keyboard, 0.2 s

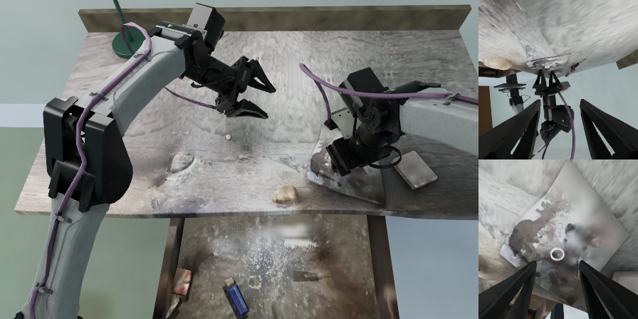R 209 640 361, -6 99 16, 92 -1 39, 59. L 30 534 449, 83 55 -13, 29 -22 93, 56. Camera 672, -4 86 50, 100 5 0

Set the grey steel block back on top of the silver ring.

R> d28 r15 s6 q1 z30
